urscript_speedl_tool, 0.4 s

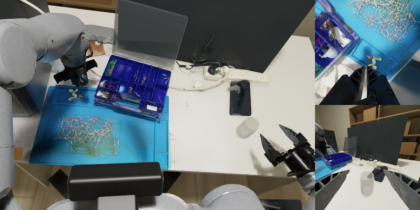R 472 696 311, -44 14 89, 90 0 44, 82. L -176 784 493, 0 100 1, -82 0 -57, 2. Camera 843, 12 87 48, 99 -14 0

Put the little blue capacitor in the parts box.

speedl(in_tool([0.000, 0.000, 0.000, 0.00, 0.00, 0.00]), a=5) # right
rq_move(0) # right
speedl(in_tool([0.019, -0.012, -0.021, 0.04, -0.02, -0.08]), a=5) # left
rq_move(255) # left
